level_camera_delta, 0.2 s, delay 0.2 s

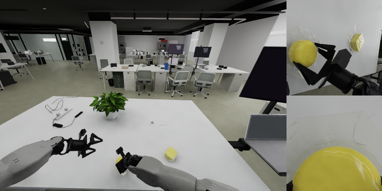R -151 773 438, -52 73 44, 65 1 76, 71. L -283 572 424, 70 58 43, 58 -80 14, 89. Base. Camera 821, 0 45 89, 100 -1 0

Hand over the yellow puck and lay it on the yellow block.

R514438513498502520459 L516487511499497498501
